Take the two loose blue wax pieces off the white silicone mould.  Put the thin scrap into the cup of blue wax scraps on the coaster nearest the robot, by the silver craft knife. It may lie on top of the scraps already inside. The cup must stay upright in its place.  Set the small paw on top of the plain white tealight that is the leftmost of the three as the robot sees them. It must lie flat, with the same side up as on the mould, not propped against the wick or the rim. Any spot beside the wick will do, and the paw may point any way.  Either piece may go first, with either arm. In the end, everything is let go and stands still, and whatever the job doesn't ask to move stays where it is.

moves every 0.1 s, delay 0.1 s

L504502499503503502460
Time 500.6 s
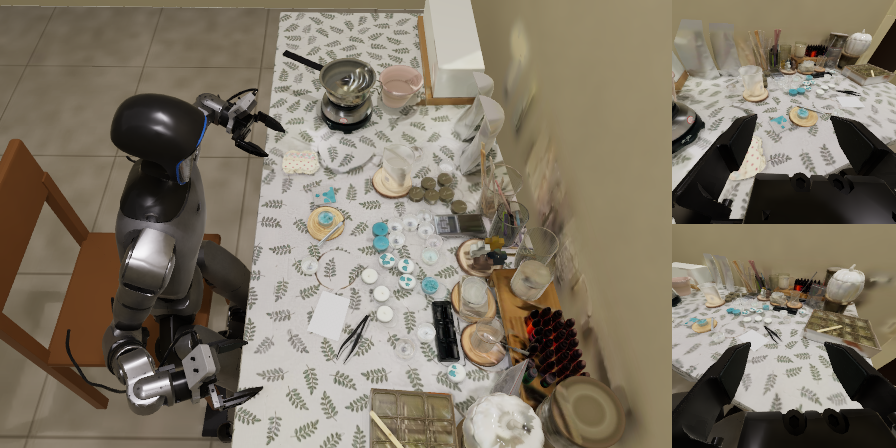C557 R464729327589526538539501408082e400738340 L464736461588527461462493408082e404744447

L507505497505505504460
L517511493512512508460
L524517490518517512474e504481533
L531523488523523516487e512473543
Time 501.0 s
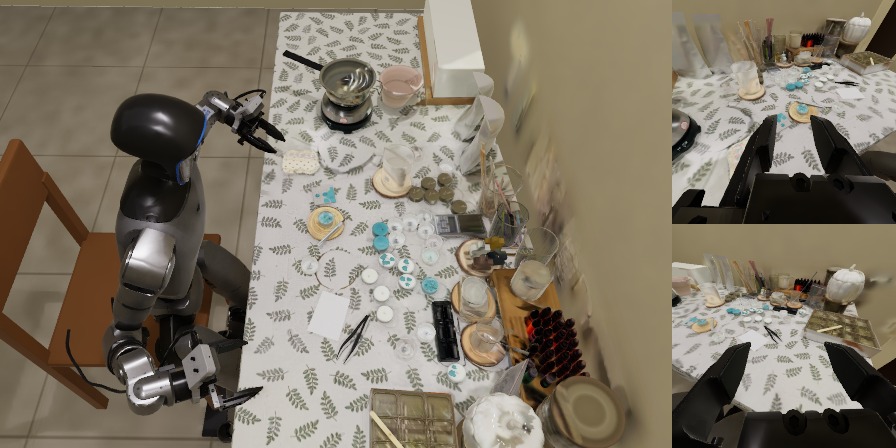C557 R464729327589526538539501408082e400738340 L468738460582536456454499411031e405742451

L532528484523526518500
L533530483524527519500
L531534486526525519500
L528538488526525520500
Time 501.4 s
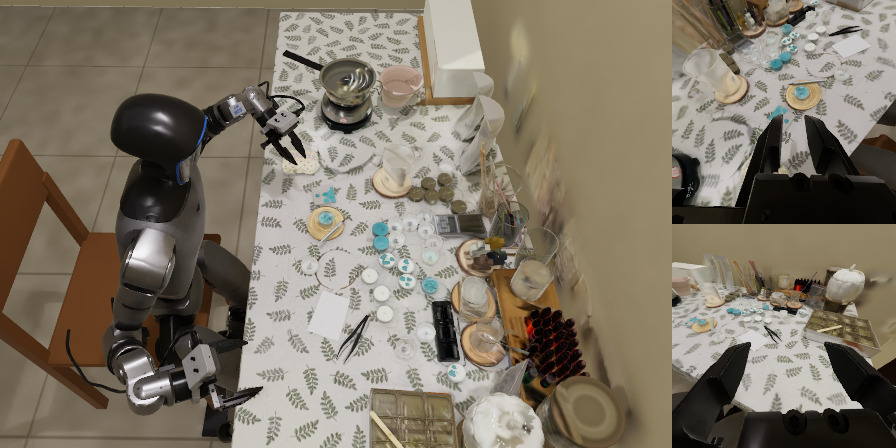C557 R464729327589526538539501408082e400738340 L480746454556565449427511433023e415732465

L525540490526525520500e553468514
L520541493526523519500e552474505
L514543495525522519500
L509541497522519517500
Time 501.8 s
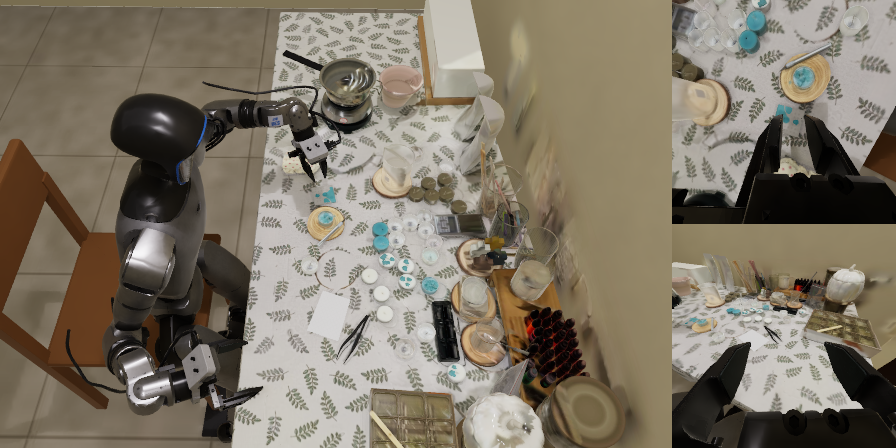C557 R464729327589526538539501408082e400738340 L490757449526588461408510462023e433722470

L505537502520517515500
L502529504515512511500
L502521504511508506500
L503511505506504502500e508496497
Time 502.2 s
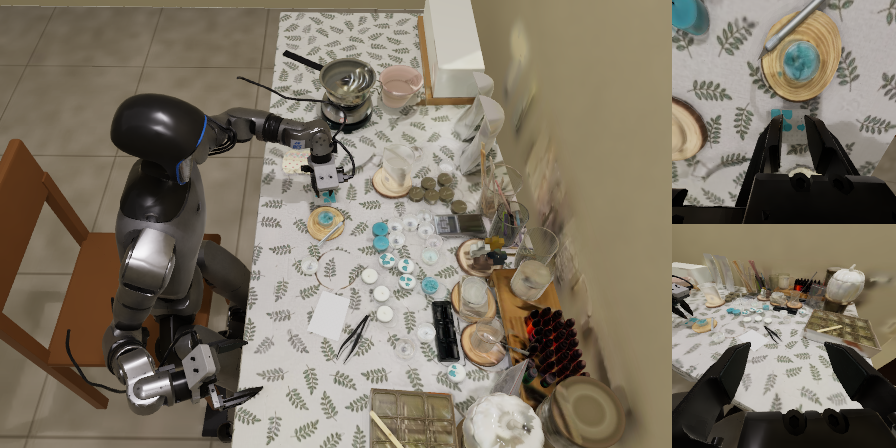C557 R464729327589526538539501408082e400738340 L491770448503597477402499483023e445723465

L505504503e505494500
L506499502
L506496499
L507493500499499497500
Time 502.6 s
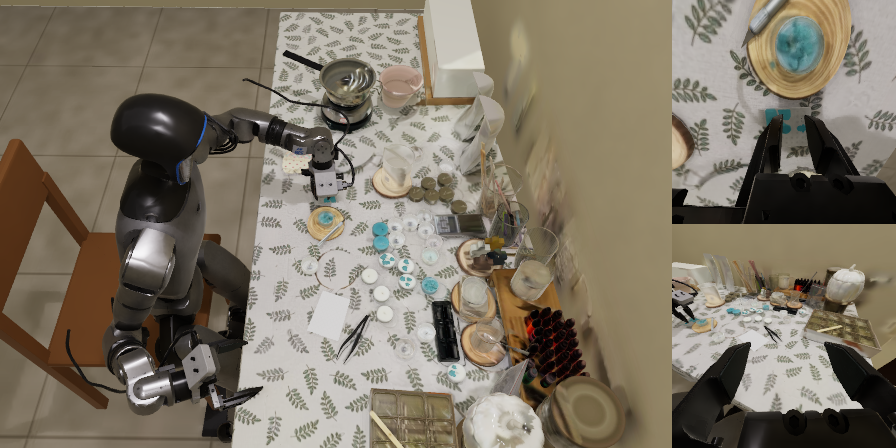C557 R464729327589526538539501408082e400738340 L490774449500598482401497486023e446722465

L508492499499499497500
L508492499499499497500
L508492500499499497500
L505495500
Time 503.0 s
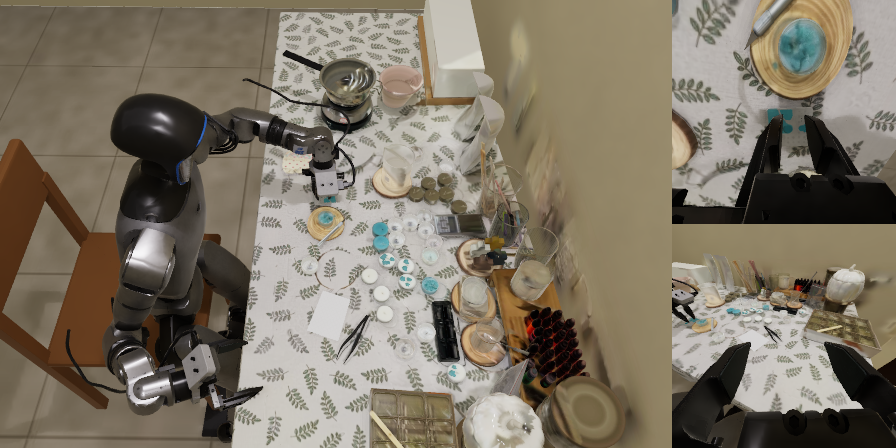C557 R464729327589526538539501408082e400738340 L491773449501598481401498486023e446722465

L504496500
L503497500
L502498500
hold
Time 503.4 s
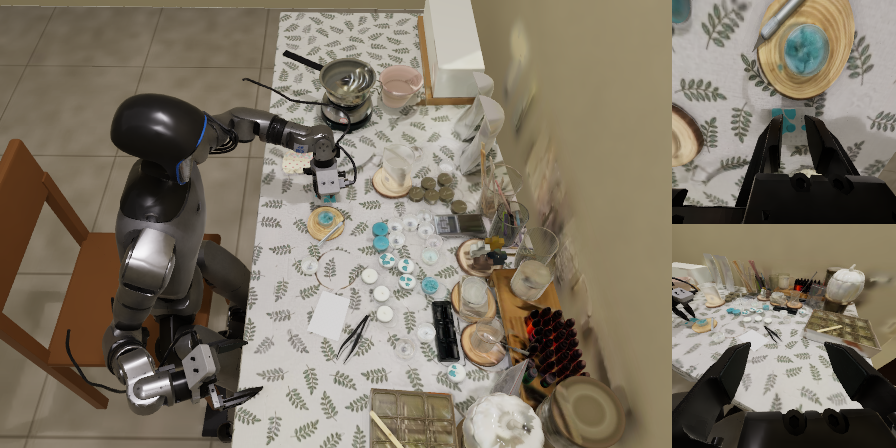C557 R464729327589526538539501408082e400738340 L492772449502598481401499485023e447722465

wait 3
L501503499
L501506498500499500500
L501508498
L500510498
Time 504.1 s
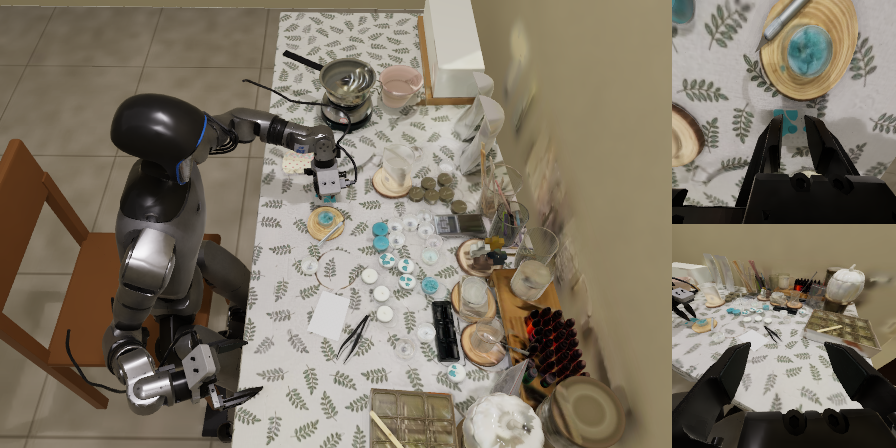C557 R464729327589526538539501408082e400738340 L493773449503598480401500484023e447722464

L498509500
L497508500
L497507501
L497508501
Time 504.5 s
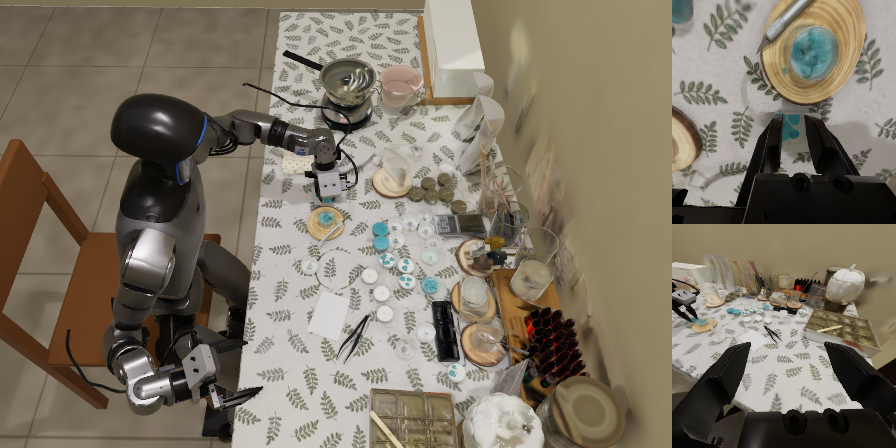C557 R464729327589526538539501408082e400738340 L493774448504598479401500484023e447723464

L497507500
L497505500
L497504500
L497504501
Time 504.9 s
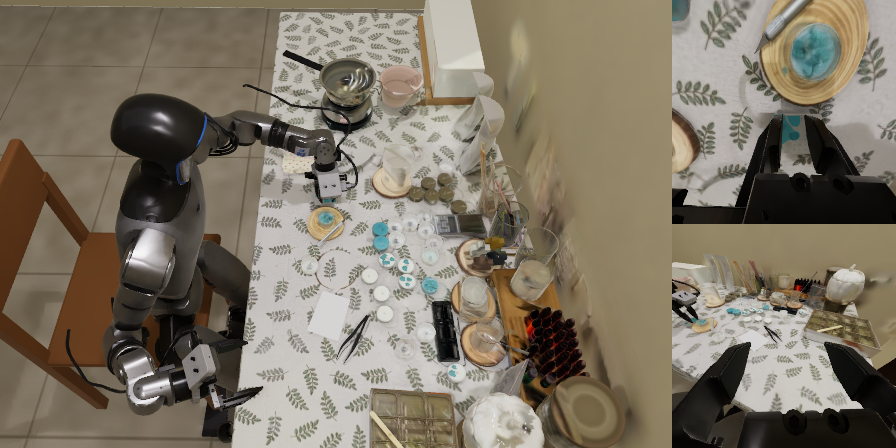C557 R464729327589526538539501408082e400738340 L493775448504598479401500484023e447723464

L497504501
L497504500
L498503500
L498503500
L498503500
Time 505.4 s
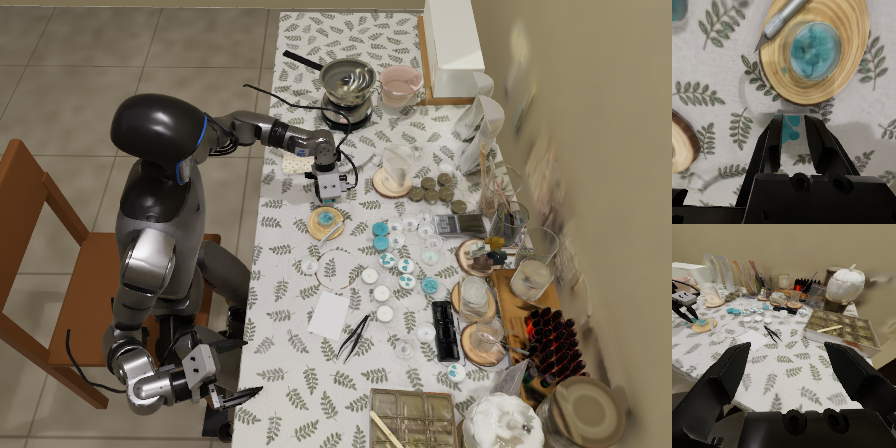C557 R464729327589526538539501408082e400738340 L493775448504598480401500484023e447723463

L498503500
L498503500500500501485
L498503500500499501485
L497503500500499501491
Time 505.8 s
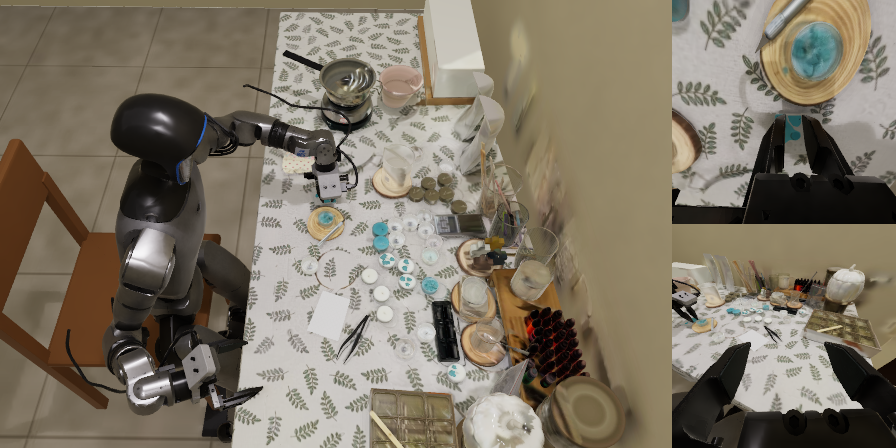C557 R464729327589526538539501408082e400738340 L494775448504598480401501484014e447723463

L496503500
L496503500
L496503500
L496499500
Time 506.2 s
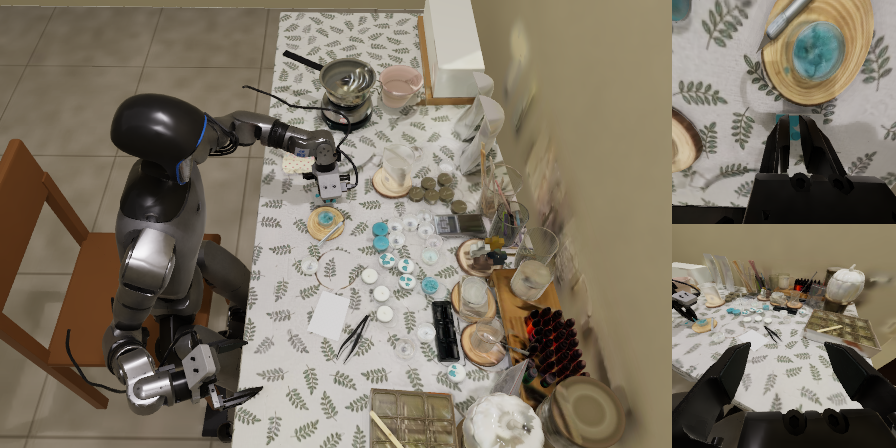C557 R464729327589526538539501408082e400738340 L494775448505598481401502484011e447723464

L496496500
L496488500
L498482500
L502484500
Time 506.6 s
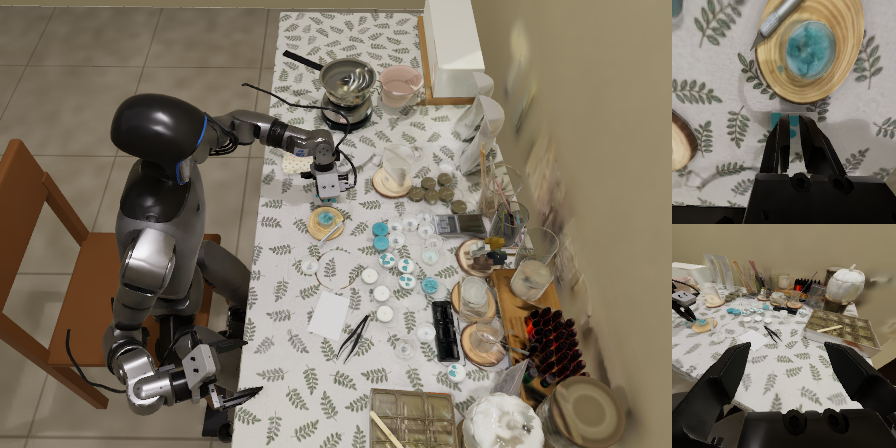C557 R464729327589526538539501408082e400738340 L492774449502598481401499484011e447723464

L504488498
L504492498
L504493498
L504494499
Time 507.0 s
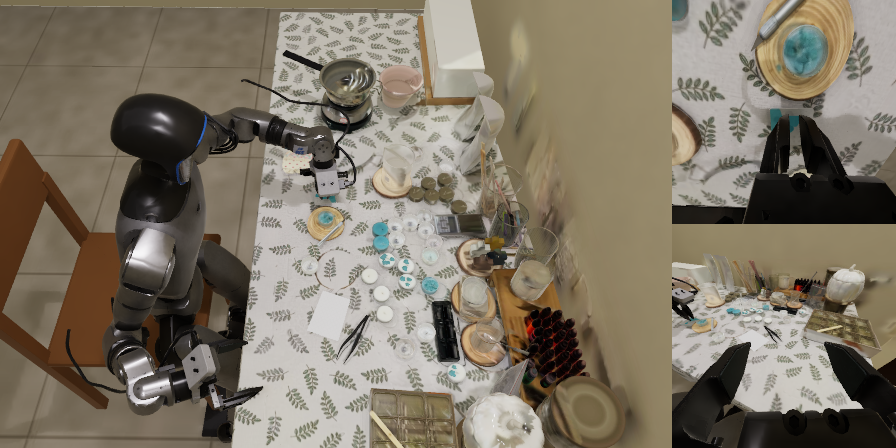C557 R464729327589526538539501408082e400738340 L492772449502598482401499484011e446722465

L504494499
L503495499
L502497499
L501498500
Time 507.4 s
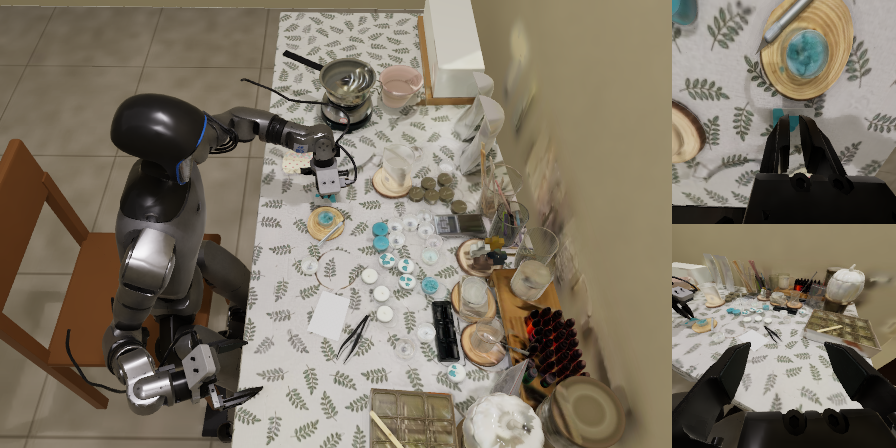C557 R464729327589526538539501408082e400738340 L492771449503598481401500483011e447722465

hold
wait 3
L501491490494497499500
L501482479488494497500
L501484465481490496500
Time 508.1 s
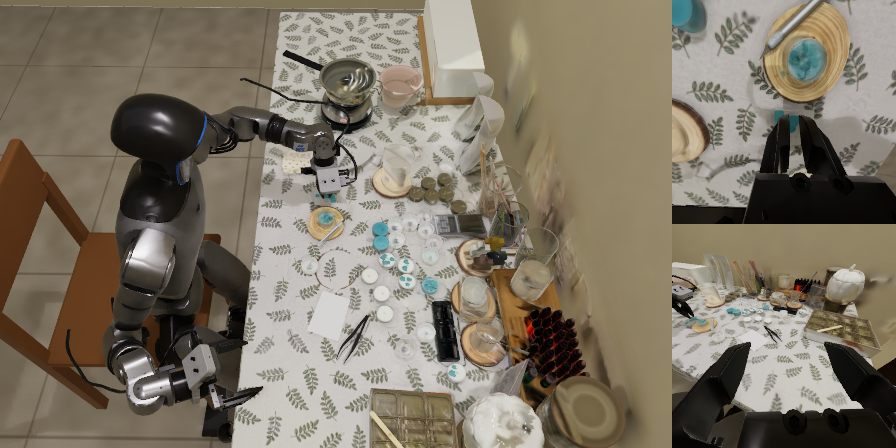C557 R464729327589526538539501408082e400738340 L493769447505597477402501482011e446722465

L500492456478488495500
L501504465481490496500
L501510479486493496500
L501509493493496498500
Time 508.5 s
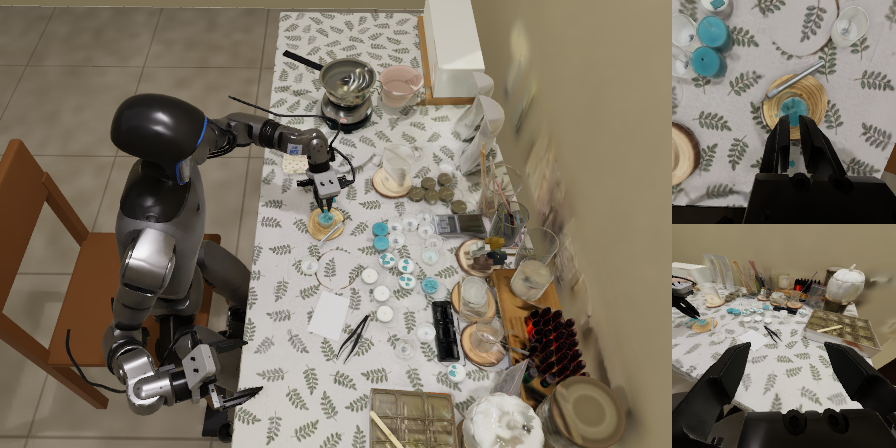C557 R464729327589526538539501408082e400738340 L493768434514588455405500470011e444726464

L501505497497498499500
hold
L499502499
L499502499
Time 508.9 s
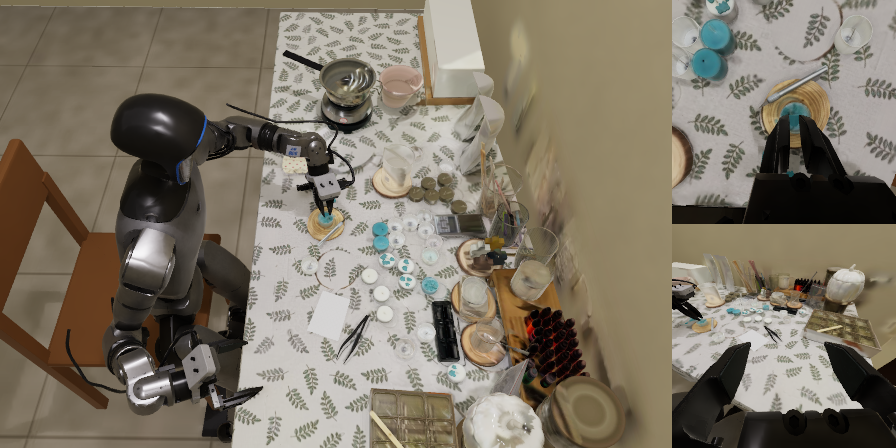C557 R464729327589526538539501408082e400738340 L493769433516587453405500468011e443728464

L499502499
L499502499
L499501500
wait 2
L498503500
L498505500
L499504500500500500511
L500501500500500500511
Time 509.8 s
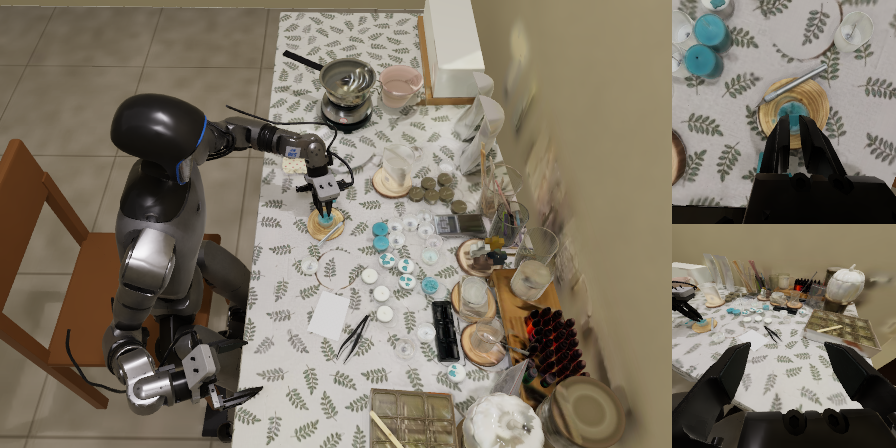C557 R464729327589526538539501408082e400738340 L492770433515587453405499468012e442728464

L500500500500500500507
hold
hold
hold
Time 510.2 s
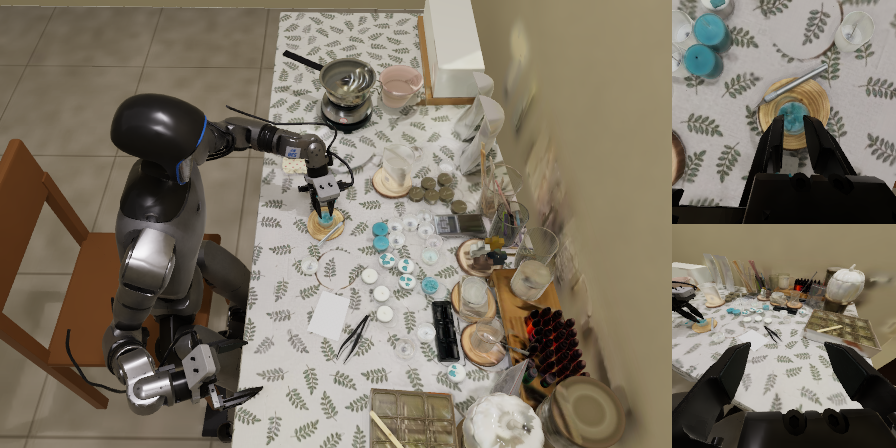C557 R464729327589526538539501408082e400738340 L493770433515587453405499468020e442728464

L500489500499491499500
L500478501498482498500
L500489505497472497500
L501506510496466497500
L501516510497471497500
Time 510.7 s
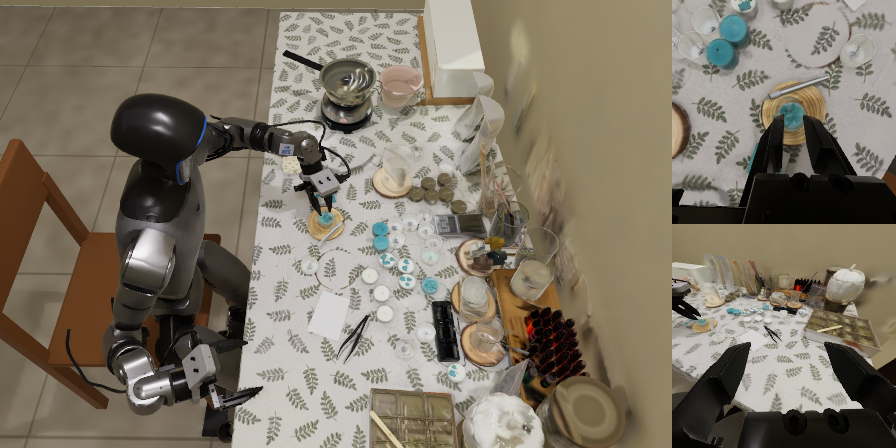C557 R464729327589526538539501408082e400738340 L492768434527585456415499447020e439730464

L504513508499478497500
L504506505500489497500
L500505505501495500500
L498504506502498501500
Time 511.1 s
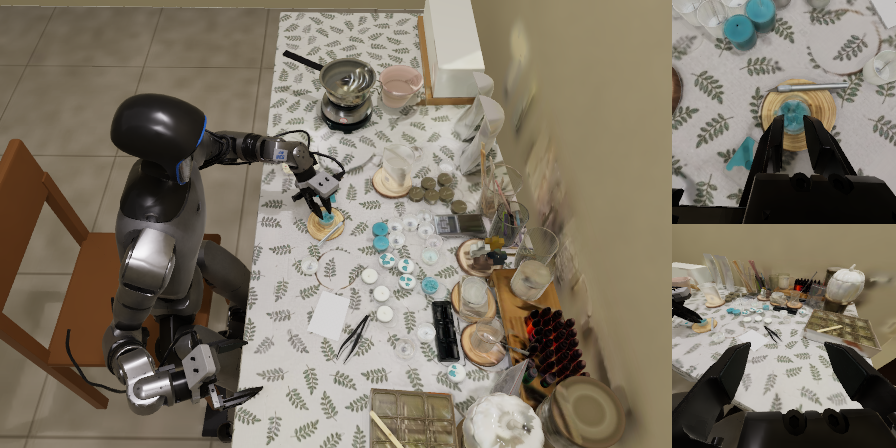C557 R464729327589526538539501408082e400738340 L493771434540582459429499430020e435736461

L498504504
L498504504
L498504504
L498504504
L498503503
L498503503
L499503502
L499502502
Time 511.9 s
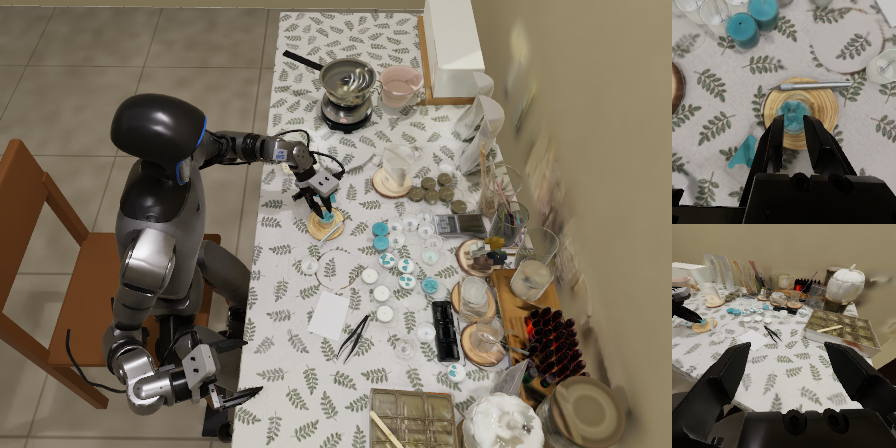C557 R464729327589526538539501408082e400738340 L493771435540582460430500429020e434736461

L497492506
L496481510501500501500
L491479525500502500500
L490479533498504498500
L490495535497505498500
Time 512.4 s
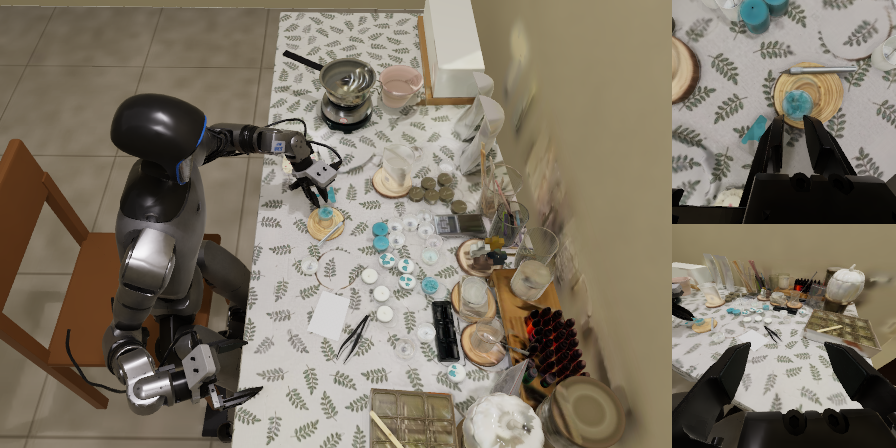C557 R464729327589526538539501408082e400738340 L489768443537586464431500428020e432733464

L495506531497505496500
L499511517497504496500
L502509509498503496500
L505503501499502496500
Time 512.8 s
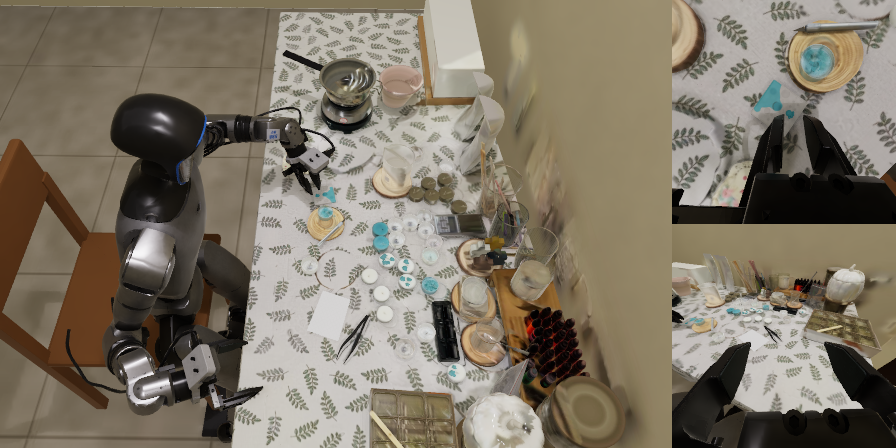C557 R464729327589526538539501408082e400738340 L486772453536585461429498430020e426730467

L503500499499502497500
L503497497
L503497497
L503496497
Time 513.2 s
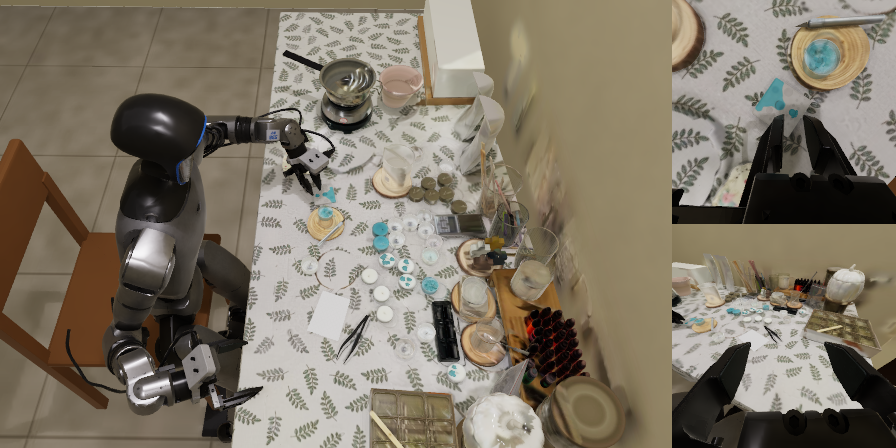C557 R464729327589526538539501408082e400738340 L486773454537584461428499430020e426731467

L503496497
L503496497
L502497498
L502498499
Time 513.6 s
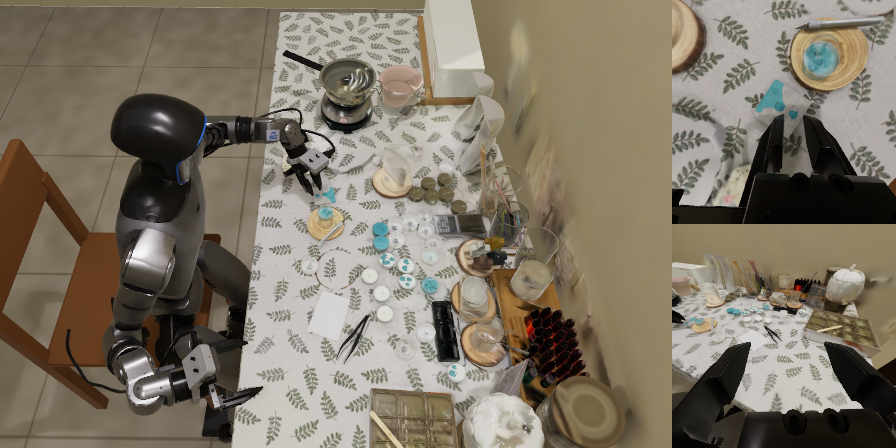C557 R464729327589526538539501408082e400738340 L486773454537584460428500431020e426731467

L501498499
hold
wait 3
L499503499500497501500
L499506499500495501500
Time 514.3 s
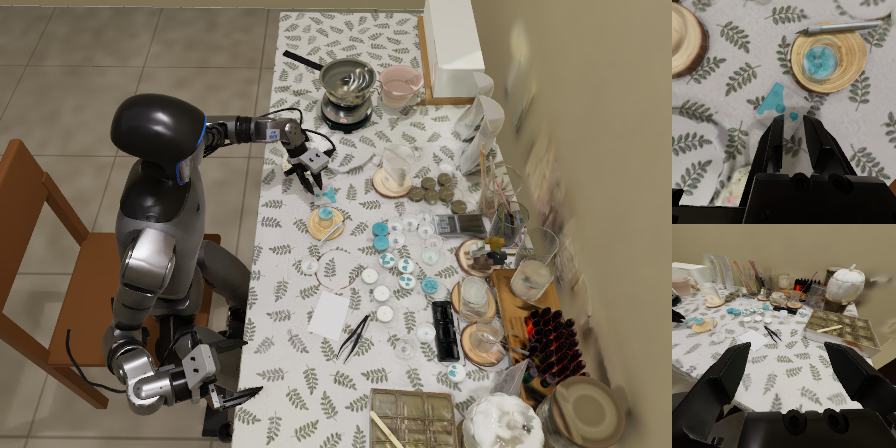C557 R464729327589526538539501408082e400738340 L487772453538583460427500431020e426731467

L499507499500495500500
L499508500501497500500
L499508501
L499508501
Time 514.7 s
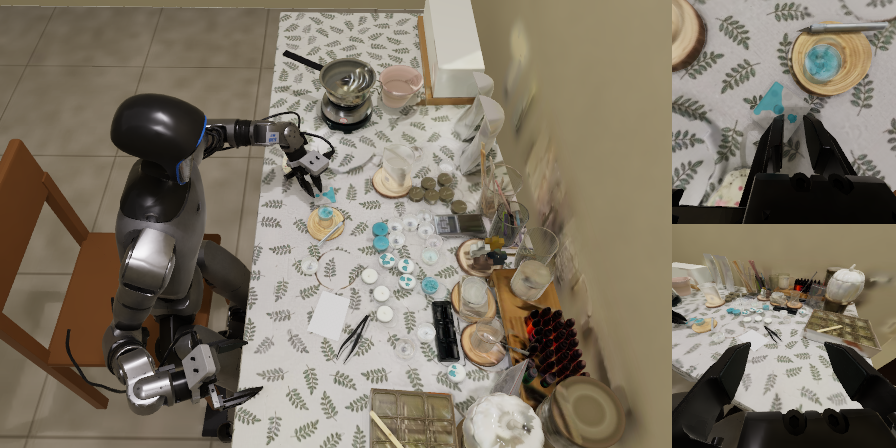C557 R464729327589526538539501408082e400738340 L487774452540583461431500428020e425732466

L498507501
L498505501
L498503501
L498503501
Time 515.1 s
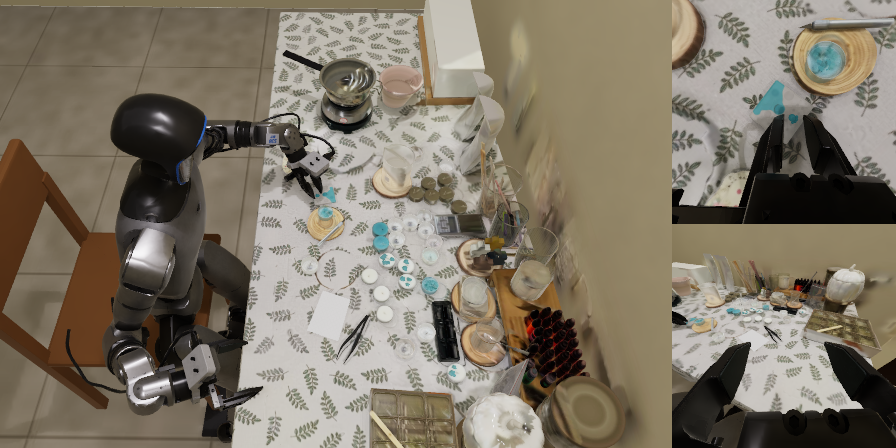C557 R464729327589526538539501408082e400738340 L487775453540583461431500428020e425733466

L498503501
L498503501
L498503501
L498502500
L498502500
L498502500
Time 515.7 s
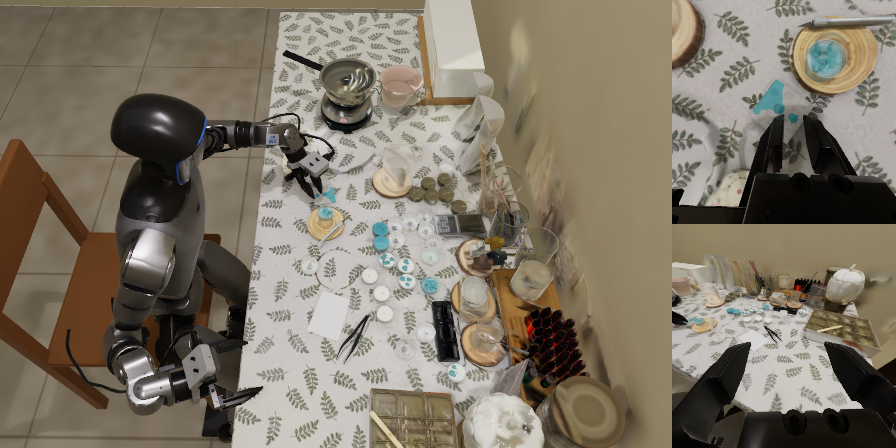C557 R464729327589526538539501408082e400738340 L487775453540583462431500428020e425733466

L499502500
L499502500
L499502500500499501486
L499502500500499501486
L498502500499499501492
L498501499
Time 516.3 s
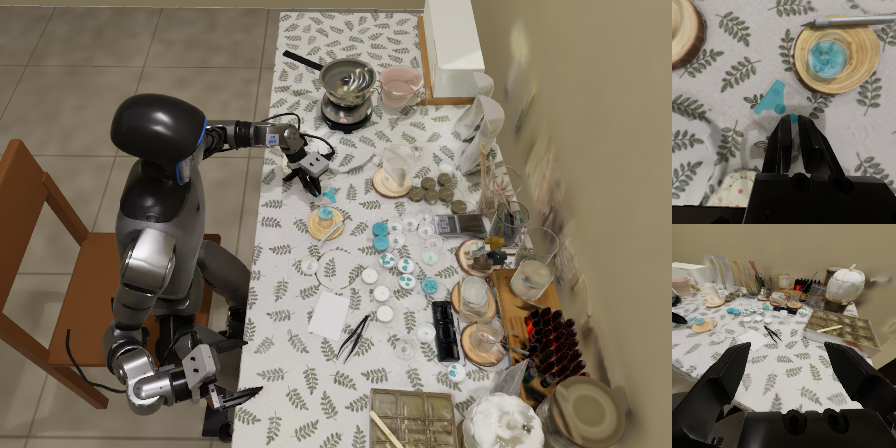C557 R464729327589526538539501408082e400738340 L487775453541583462431501428008e425733466

L498501499
L498501500
L498498500
L498494500
L498487499
L500480500
L503482498
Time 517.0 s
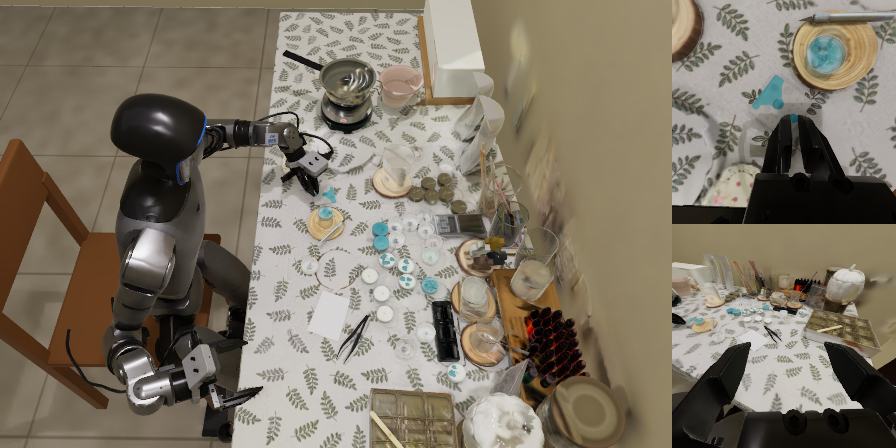C557 R464729327589526538539501408082e400738340 L486774453539584463432500427008e425732466

L504488498
L504492498
L504493498
L504493498
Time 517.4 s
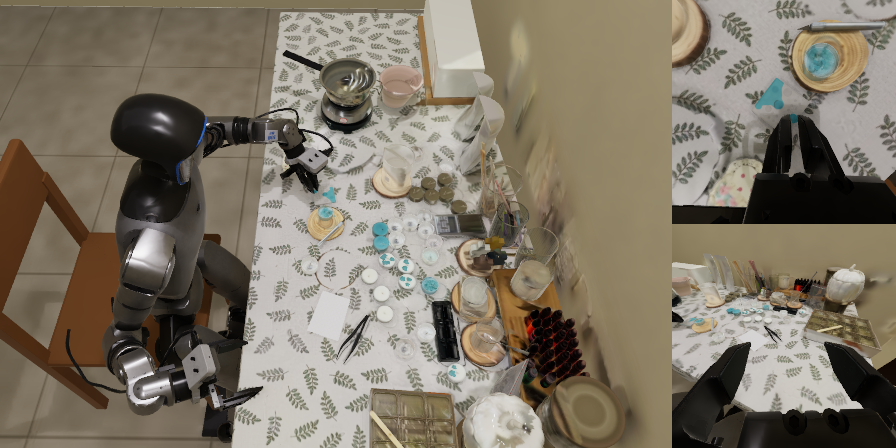C557 R464729327589526538539501408082e400738340 L486772453539585463432499427008e425731467

L504493498
L503495499
L503496499
L502498500
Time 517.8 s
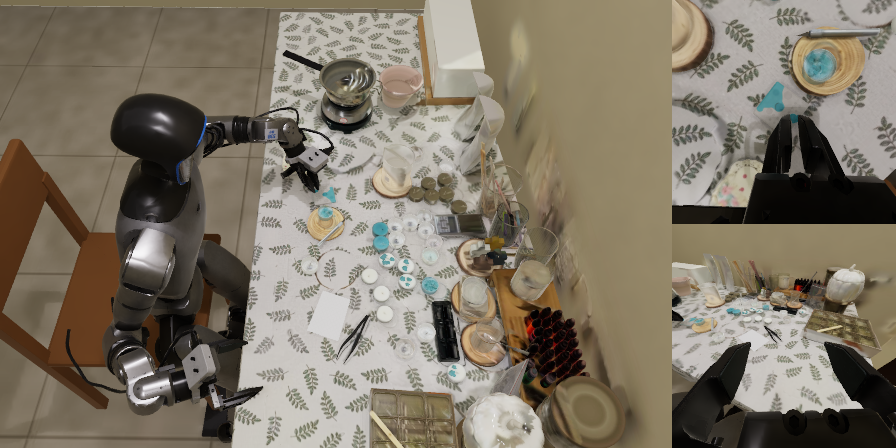C557 R464729327589526538539501408082e400738340 L486771453540584462432500427008e425731467

hold
hold
hold
hold
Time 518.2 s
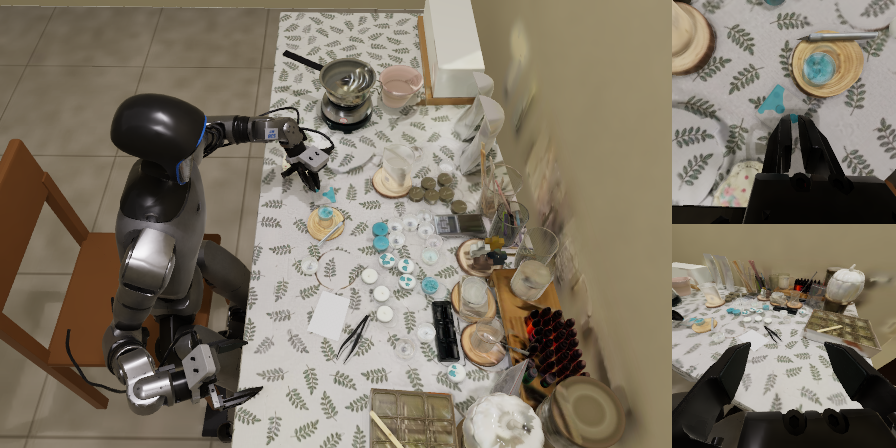C557 R464729327589526538539501408082e400738340 L487770453540583462431500427008e426731467

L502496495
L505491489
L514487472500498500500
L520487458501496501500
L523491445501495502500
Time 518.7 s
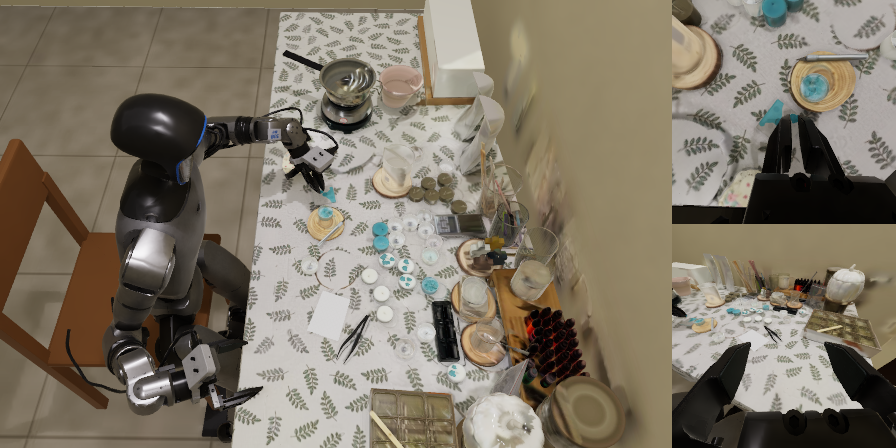C557 R464729327589526538539501408082e400738340 L491766447543582462432501426008e431731465

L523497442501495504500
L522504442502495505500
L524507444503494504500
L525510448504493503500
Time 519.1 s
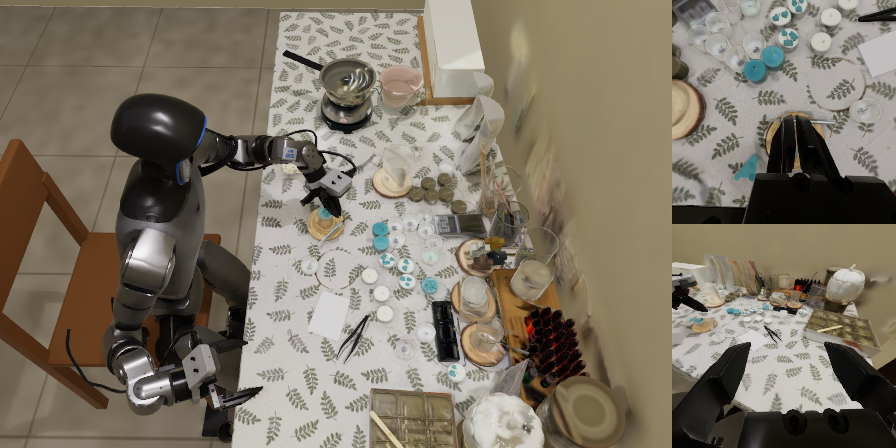C557 R464729327589526538539501408082e400738340 L501762425544581461436498423003e446735454

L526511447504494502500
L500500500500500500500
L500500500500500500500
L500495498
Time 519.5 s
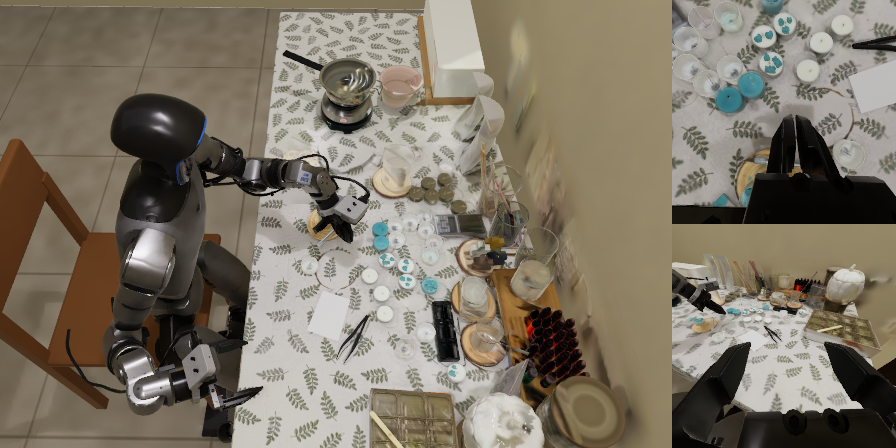C557 R464729327589526538539501408082e400738340 L507764415544583466442497419003e454737441

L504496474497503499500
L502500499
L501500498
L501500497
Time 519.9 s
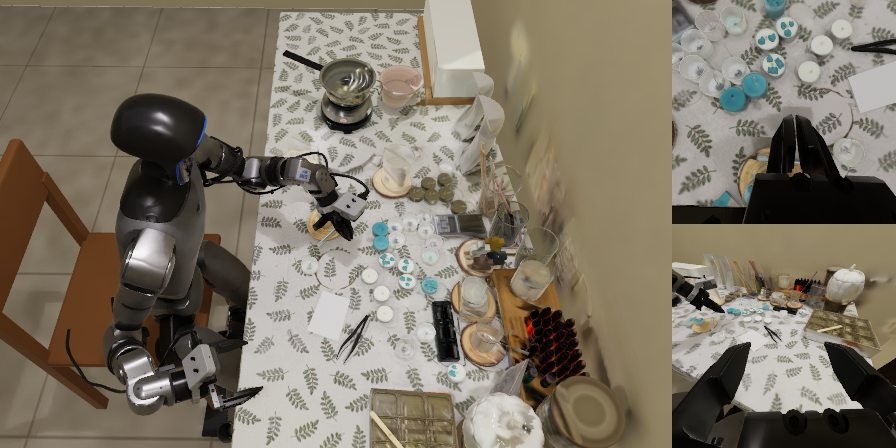C557 R464729327589526538539501408082e400738340 L507763413544582463441495419003e454737442

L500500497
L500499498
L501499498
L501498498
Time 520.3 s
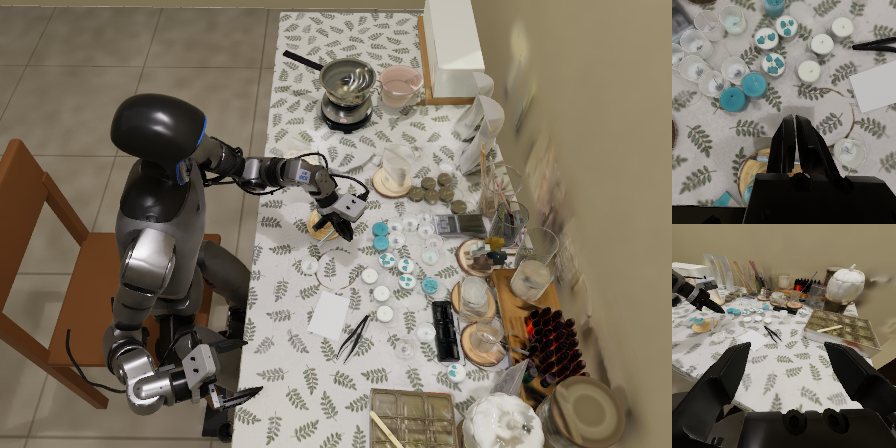C557 R464729327589526538539501408082e400738340 L507764412544582464441496420003e454737441

L501499499
hold
hold
hold
L496499507502500502520
